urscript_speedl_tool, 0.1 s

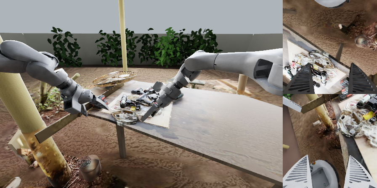R 41 423 533, -57 82 -3, 49 37 79, 119. L -252 385 535, 25 87 43, -95 30 -6, 119. Base. Head 0 27. Camera 580, 0 45 89, 100 0 0

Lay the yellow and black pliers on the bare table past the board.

speedl(in_tool([0.000, 0.000, 0.000, 0.00, 0.00, 0.00]), a=5) # right
rq_move(2) # right
speedl(in_tool([0.000, 0.000, 0.000, 0.00, 0.00, 0.00]), a=5) # left
rq_move(2) # left
set_base([0.045, 0.018, -0.02])
set_head([0.00, 0.00])
